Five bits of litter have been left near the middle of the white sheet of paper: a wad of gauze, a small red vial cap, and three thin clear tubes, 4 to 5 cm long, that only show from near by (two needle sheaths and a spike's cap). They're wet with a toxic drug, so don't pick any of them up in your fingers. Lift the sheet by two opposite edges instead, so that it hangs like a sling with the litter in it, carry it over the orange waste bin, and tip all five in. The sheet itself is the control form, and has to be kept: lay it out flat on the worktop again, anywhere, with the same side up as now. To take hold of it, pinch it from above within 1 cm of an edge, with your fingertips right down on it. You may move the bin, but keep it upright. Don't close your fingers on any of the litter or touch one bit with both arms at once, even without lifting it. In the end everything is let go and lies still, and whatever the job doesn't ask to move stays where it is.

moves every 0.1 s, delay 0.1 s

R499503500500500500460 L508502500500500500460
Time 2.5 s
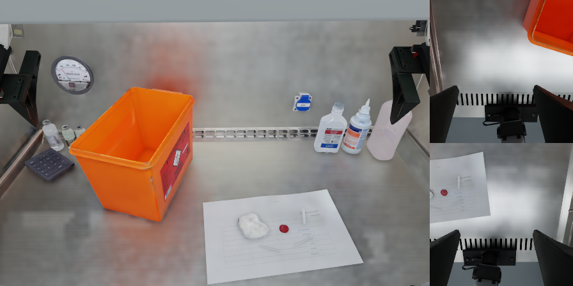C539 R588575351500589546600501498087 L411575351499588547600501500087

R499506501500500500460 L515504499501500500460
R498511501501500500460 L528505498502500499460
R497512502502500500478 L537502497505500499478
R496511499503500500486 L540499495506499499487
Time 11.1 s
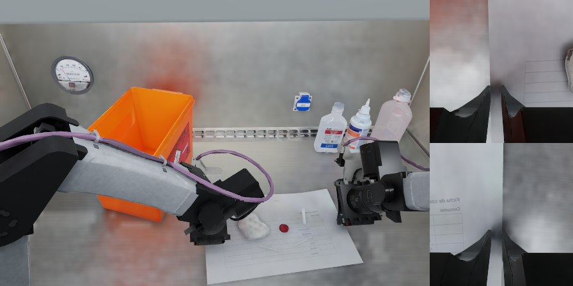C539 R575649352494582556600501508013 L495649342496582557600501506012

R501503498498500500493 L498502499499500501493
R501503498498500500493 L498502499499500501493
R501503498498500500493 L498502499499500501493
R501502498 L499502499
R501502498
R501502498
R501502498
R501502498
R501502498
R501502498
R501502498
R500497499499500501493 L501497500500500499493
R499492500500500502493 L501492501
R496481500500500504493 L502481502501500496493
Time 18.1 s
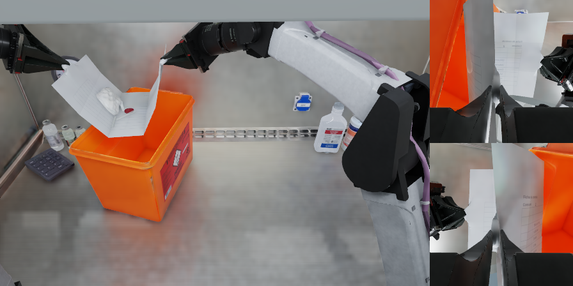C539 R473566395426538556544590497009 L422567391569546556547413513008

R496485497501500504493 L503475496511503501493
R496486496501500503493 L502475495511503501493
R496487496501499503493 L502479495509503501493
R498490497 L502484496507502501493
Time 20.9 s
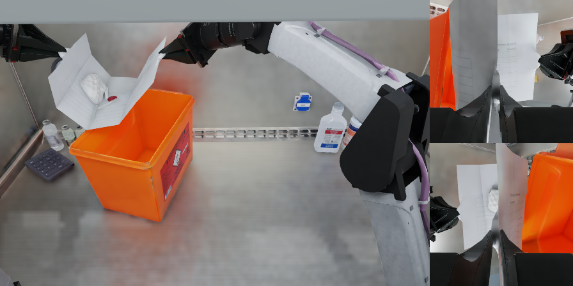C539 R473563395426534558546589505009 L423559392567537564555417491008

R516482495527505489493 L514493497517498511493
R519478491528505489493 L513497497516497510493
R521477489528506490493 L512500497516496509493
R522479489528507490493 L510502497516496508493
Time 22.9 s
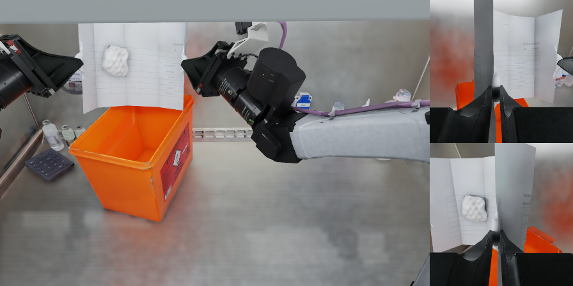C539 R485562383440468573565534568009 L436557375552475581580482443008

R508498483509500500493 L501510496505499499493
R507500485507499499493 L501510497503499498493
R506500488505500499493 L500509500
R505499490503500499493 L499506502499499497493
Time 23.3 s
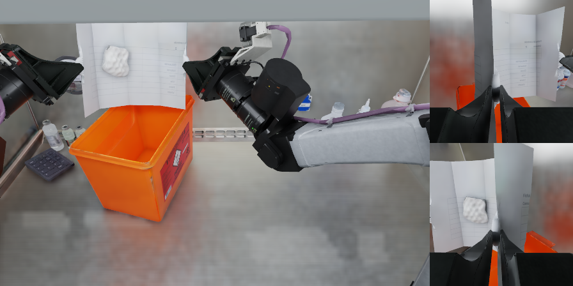C539 R486561381440462570564529571009 L436558373553470580580486442008

R505499492 L499505502
R505499492 L499505503
R505499492 L499506503
R505496493 L499505503
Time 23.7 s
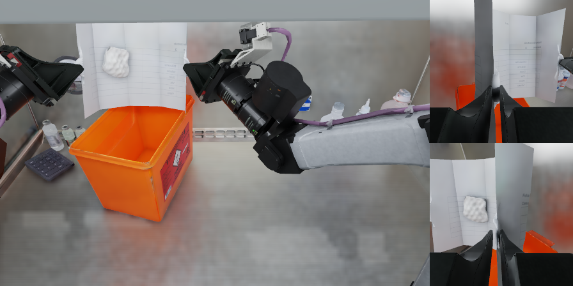C539 R486562380439462570564528571009 L436558373552469580580485442008

R504493494 L500504502
R503494496 L500503502
R501498499 L500502502
L500502502
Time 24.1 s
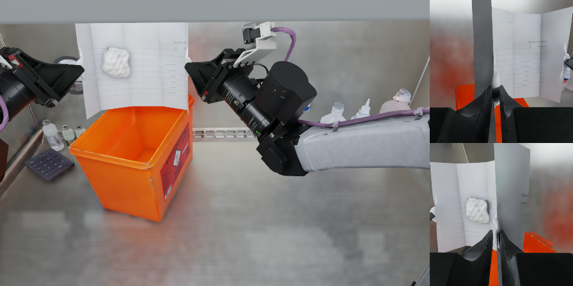C539 R487561379439460569564527572009 L436559373551469580580484443008

R500502501 L500502501
hold
hold
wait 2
R502506494502502500493 L503505493502500501493
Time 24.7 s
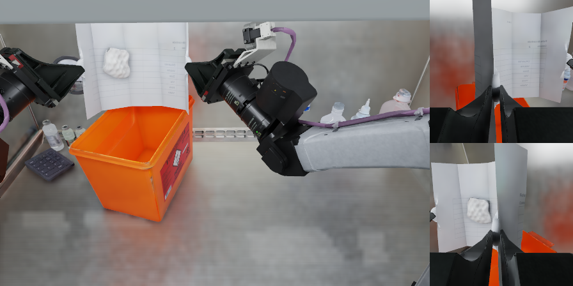C539 R487561379439460569564527572009 L436559374551469580580484443008

R505510487504504499493 L505510486504499501493
R507513482506507498493 L507511480507498502493
R510509484508509499493 L507504477510498502493
R512504487508510499493 L505500480511497503493
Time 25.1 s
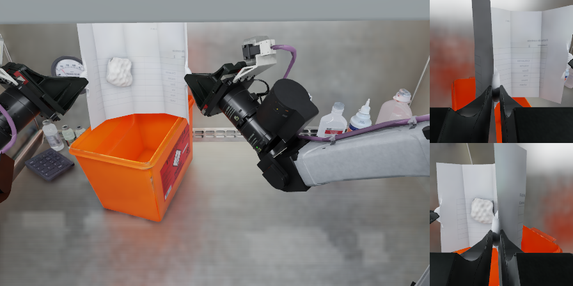C539 R487564373440457567565523573009 L438563370551466579580485442008

R510505493506509499493 L503501486508497502493
R510499495509510499493 L501497488511497503493
R511494496512511500493 L500491488515496503493
R508494502511510499493 L498488494514497503493
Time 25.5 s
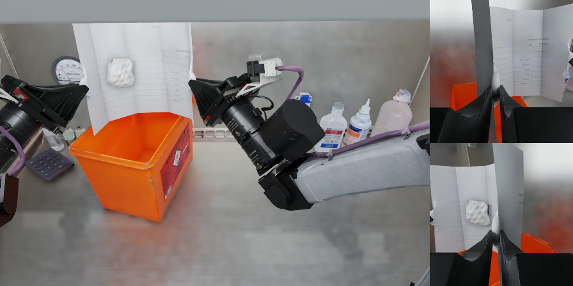C539 R490563368445448566569515570009 L440563364551457575581494442008

R503497508508509498493 L495489502510497502493
R499504511504506497493 L495494505504498502493
R498507511501504498493 L496495503502498501493
R498504509500503499493 L497493501503498501493
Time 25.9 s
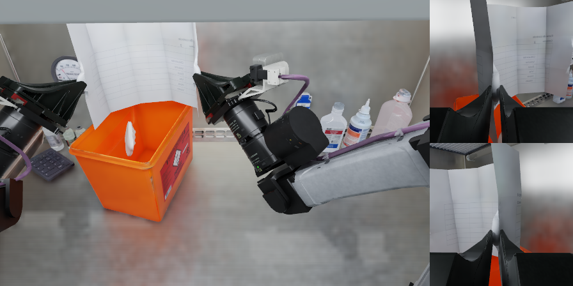C539 R492560367448442563574508567009 L440561363551451571581500442008

R499502508 L497493501503498501493
R498503509 L496493501502498501493
R498503508 L496493501502498501493
R499501507 L498493500502498501493
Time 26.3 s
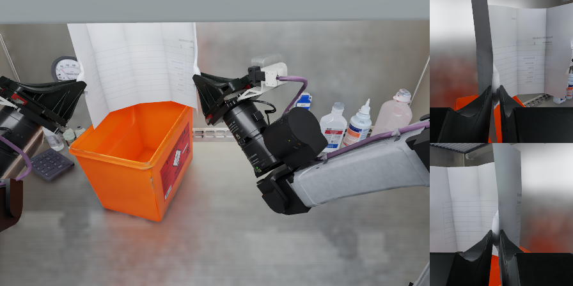C539 R491561368448443564574507567009 L440561364551451571581500442008

R500498505 L498493500502498501493
R501497503 L498493500
L499492499503499501493
L500493498
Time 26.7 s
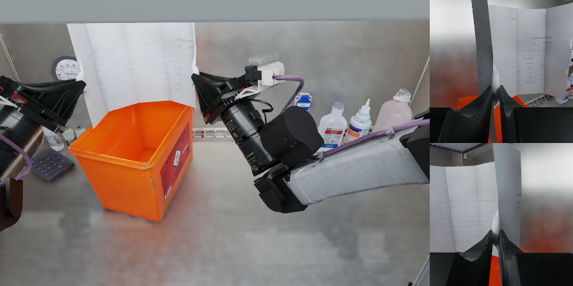C539 R491561369449443564575507566009 L439561364550451571582501443008

L500496499
L500497499
hold
hold
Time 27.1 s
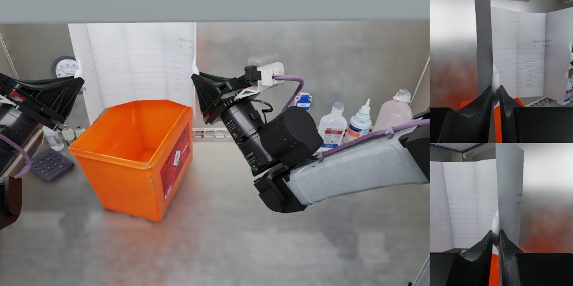C539 R491561369449443564575508566009 L439559364550450571583502444008

hold
R507498499498500500493 L508499500498502500493
R514496498496501499493 L515497499496504499493
R528493496492502499493 L529493497493506499493
R544487492490503501493 L539491495492508498493
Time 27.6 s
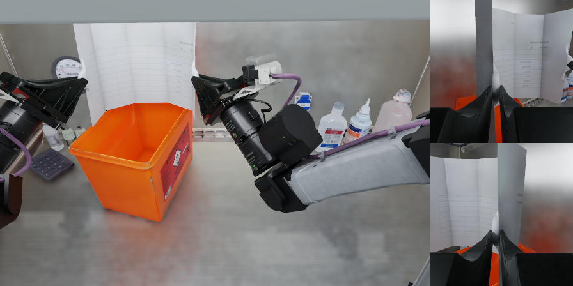C539 R491563370448447567576507565009 L442560364551454573581498442008

R548485490490503503493 L538488494493507499493
R547490490488502503493 L537490495492505498493
R545499491485502501493 L538494497490505497493
R542502491485502501493 L536495497490504497493
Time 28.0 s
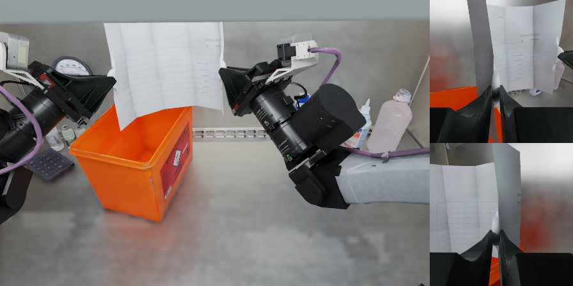C539 R505558368450457575579513560009 L456559362558463573574488434008

R543502490485503502493 L535498499488502496493
R543506490484503501493 L537501498486501496493
R537508491486502502493 L530501499489500496493
R535509491485502502493 L529505501487499496493
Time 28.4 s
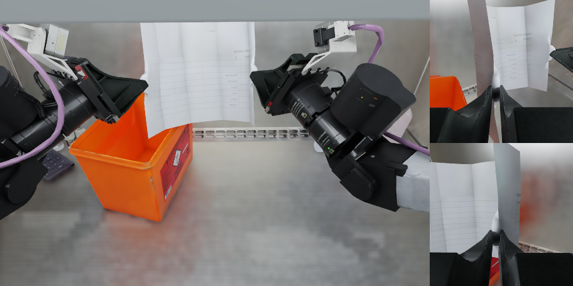C539 R519559366454472584583521552009 L470559359562474574570477432008

R534515491482502500493 L532513503482498496493
R525508491487501501493 L527513503485499497493
R524499489489500503493 L526515502484497496493
R526502489485500501493 L528518500481497495493
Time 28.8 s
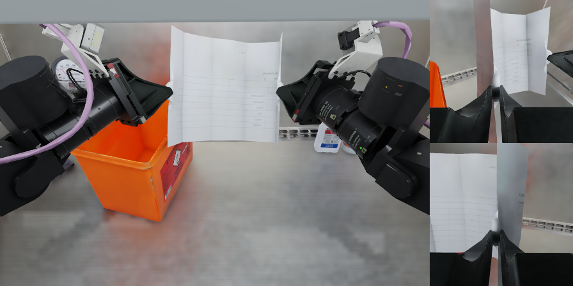C539 R531567365459492591587527541009 L480563358563485577570467437008

R520501491489500502493 L523515500485498495493
R517501490490500502493 L522519501484497495493
R519511489486500500493 L525523500481496496493
R524520490482501498493 L530531497477496497493
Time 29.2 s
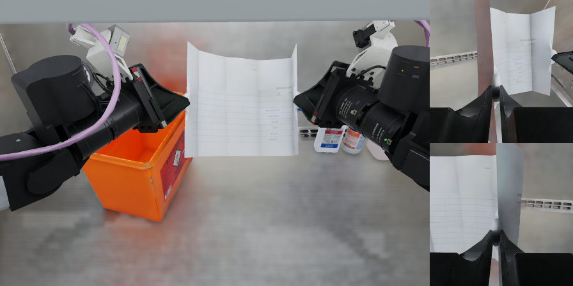C539 R539572363464510593590531532009 L487568357561498579571456445008

R522520490482501498493 L529536498476495497493
R511509492489499500493 L519523500483495496493
R509513493489499499493 L517524499483495496493
R512523493486499497493 L518529497482495497493
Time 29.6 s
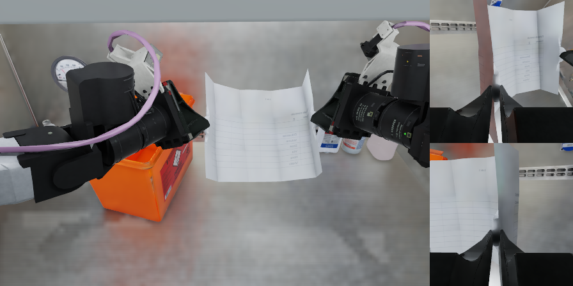C539 R547580360469531590593531521009 L495579356558516580574447458008

R510521494488499498493 L518526496485497497493
R510523495488499497493 L517532496484496499493
R511526493487499495493 L517534495482496500493
R511524494489499495493 L516530495484496500493
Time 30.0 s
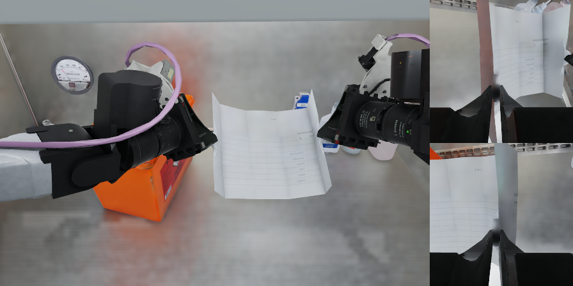C539 R552589359473547584594531514009 L499588354554530579576443470008

R512526495489498495493 L515534495484496500493
R514530494488498494493 L513536494484495502493
R513531494488498494493 L513535494484496502493
R513533494488498493493 L511537493484496504493
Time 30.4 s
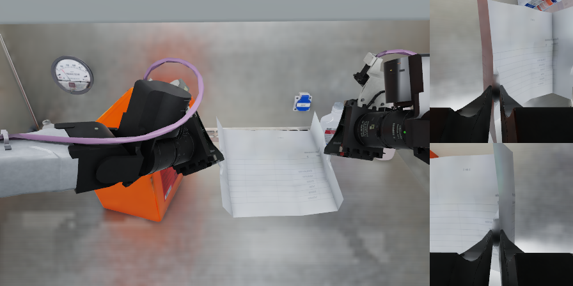C539 R557599358477560576596526508009 L502598353549546574580443482008

R517537493487498493493 L510538492485495505493
R518539492487498492493 L509537492486496505493
R522542491488498491493 L506541491487495508493
R526546489488499490493 L501544491487495511493
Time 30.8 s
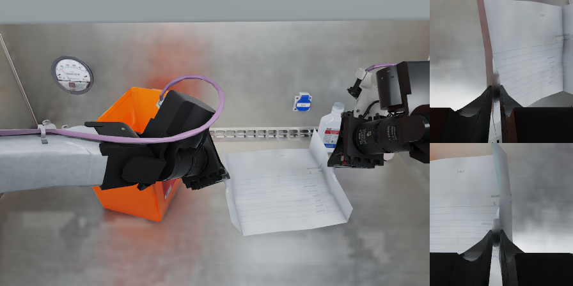C539 R561607357479570568597523507009 L505608350544559568584446493008

R529545489489500489493 L500543491488495513493
R533545490491500488493 L495545492490495516493
R535544492493499487493 L492546492492495518493
R534542492494499488493 L490543493494495518493
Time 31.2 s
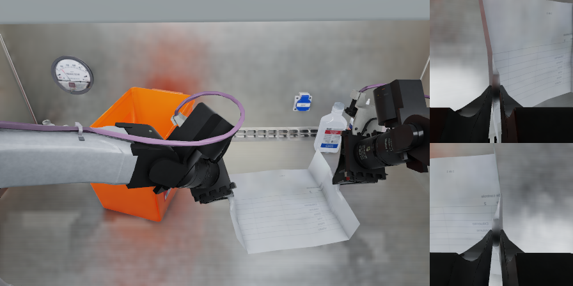C539 R566619355481578560598519507009 L507619346536571561589455501009

R534543491495499487492 L488545493496496521493
R536543491497500487492 L485547493498496523493
R535539491498500487492 L483545494499496523493
R532537491498501487492 L480545495499496523493
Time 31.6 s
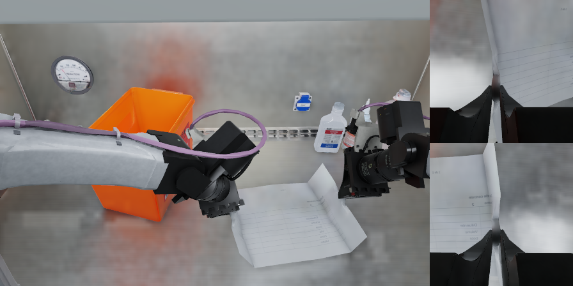C539 R572630355483580557599515508010 L508628343524578557595468503009

R528533492498501488492 L479540497500496521493
R527531492498502488492 L478538497500497520492
R519528489497501492493 L486533497499498516493
R517523490498502493493 L486536495498499516493
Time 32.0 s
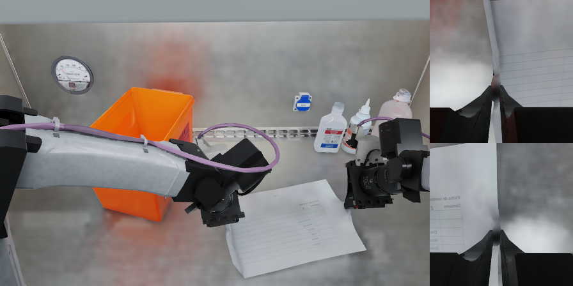C539 R577639355488581558599508510009 L505635344511580559598482506008

R515517490498502494493 L485537493497499514493
R514516491497503494493 L483540492496499514493
R514516491498503494493 L482543491495499515493
R514518491497503494493 L482546491495499515493
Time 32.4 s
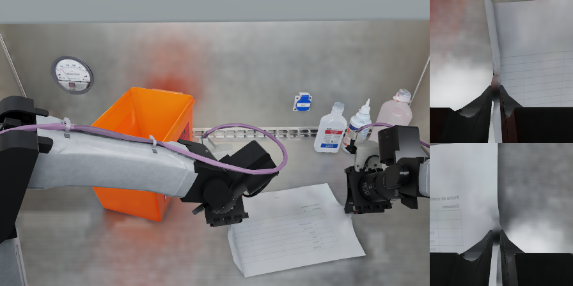C539 R578642355489581558599506510009 L506634344509579561599485505008

R514518490497503494493 L481549490494499516493
R514518490497503494493 L480552489493499517493
R514515490498503494493 L479553489492499516493
R514512489497503495493 L479553488492499514493
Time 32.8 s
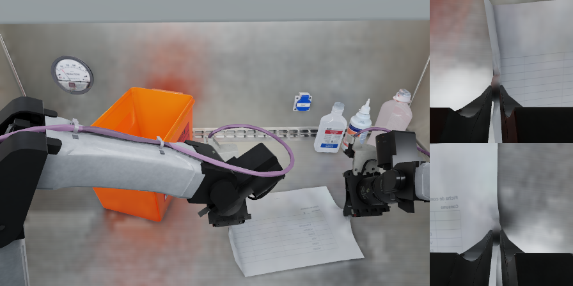C539 R578645355489581558599506511009 L507634344506578563599488505008

R514510490497504495493 L478552487491499514493
R514509490497504495493 L478553486491499514493
R514509490497504494493 L478553486491499513493
R514509490497504494493 L478553487490499513493
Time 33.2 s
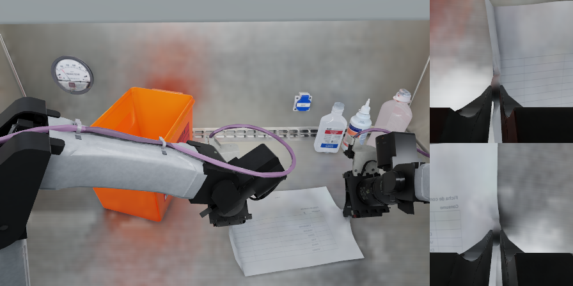C539 R578645355489581558599506511009 L507634345505577564599489505008

R513509490497504494493 L478553486490499513493
R513509490497504494493 L478553486490499513493
R513509490497504494493 L478553486490499513493
R513507492498503495493 L478553486490499513493
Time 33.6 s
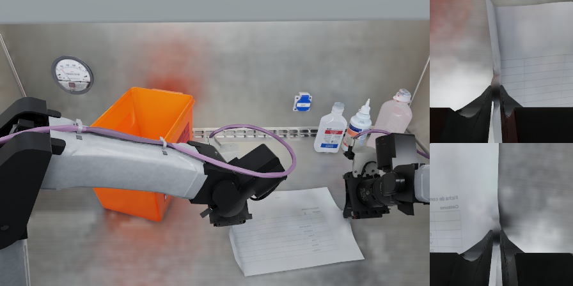C539 R578646354489581558599505511009 L507634345505577564599489505008

R513507492498503495493 L478552486490499513493
R513507492498503495493 L478552486490499513493
R512506492498503494493 L478552486490499513493
R512506493498503494493 L478552485490500513493
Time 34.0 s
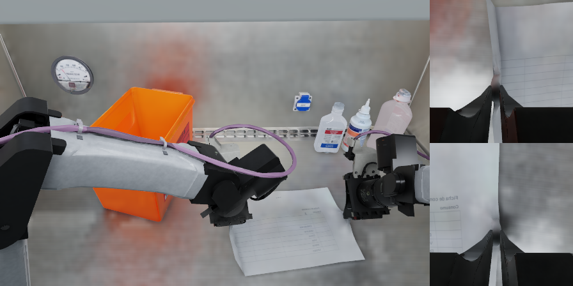C539 R579646354489581558599506511009 L507634345505577564599489505009

R513506493498503494493 L478552485490500513493
R513506493498503494493 L482528486490499513493
R512506493498503494493 L487504487490499513493
R512505493498503494493 L487508488491500511493
R512505493498503494493 L487513492495501507492
R511504494498503496493 L484527492496501507492
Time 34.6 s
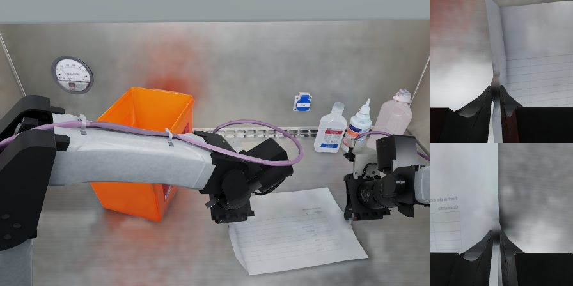C539 R579647354490581558599504511009 L507632344501580560600494507009

R509503495498503496493 L481534492497501508492
R506502496499502498493 L478534491496500510492
R504502496 L477535491496500511492
R504502496 L477536491496500511492
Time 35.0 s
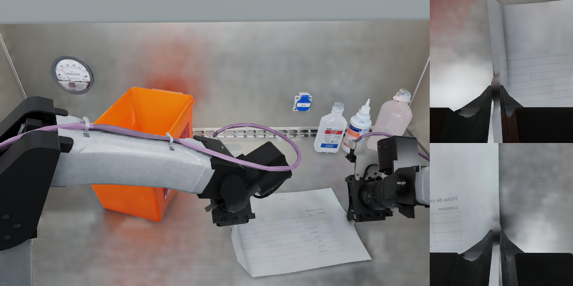C539 R581647353493582557600502509009 L508634344503580560599491507009

R504502496 L476539491496500511492
R503501497 L474540491496500512492
R502501498 L476541491495500511492
L476542490495501511492
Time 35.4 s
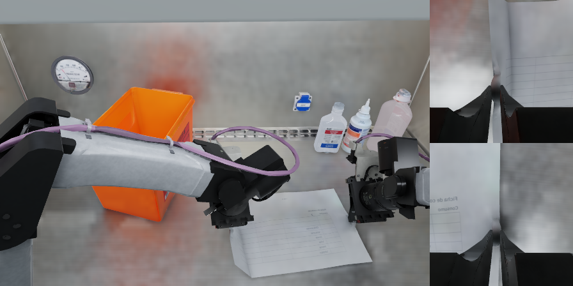C539 R582648353494582557600501508009 L507636344503580561599492507009

L477544490494501511492
R497499500 L478543489494501511492
R496498500 L480540489493500510491
R495498501 L480538489493500510491
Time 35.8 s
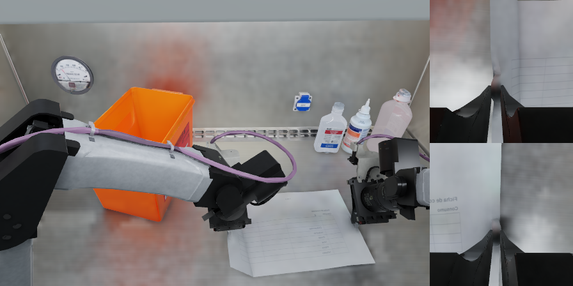C539 R583648352497583556600499507009 L506638344502579562600493506010

R494498501 L481537489493500510491
R493499501500498502493 L482535489493500509491
R493498501 L482535489493500509491
R493498502501498502493 L482534489493500509491
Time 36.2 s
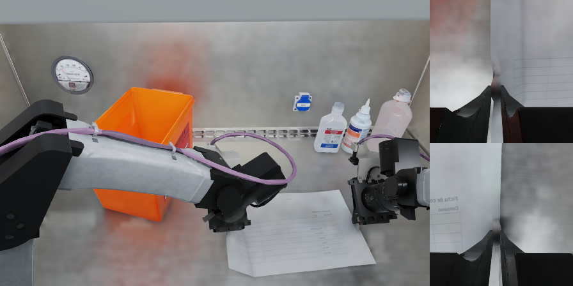C539 R584648352498583556600499506009 L506639344501579562600494506010

R494498503 L482534489493500509491
R496498502 L482534489493500509491
R496498502 L486529490494500507491
R496498502 L495510495498500502493
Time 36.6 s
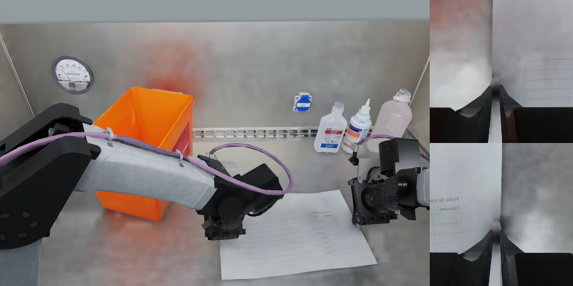C539 R583648352497583556600499507009 L502647342495581558600501506008

R499499502 L498498499500500499493
L498498499500500500493
L498498499
L498497499
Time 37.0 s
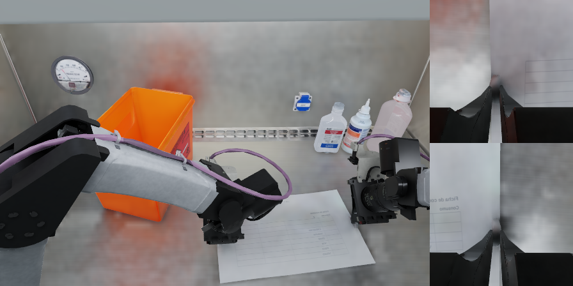C539 R583648352496583556600500507009 L501648342495582557600502506008

R500500501500500500519 L499497500500500499519
R500500500500500500519 L500497500501500499519
R500500500500501500515 L501496501501500499515
L506495502
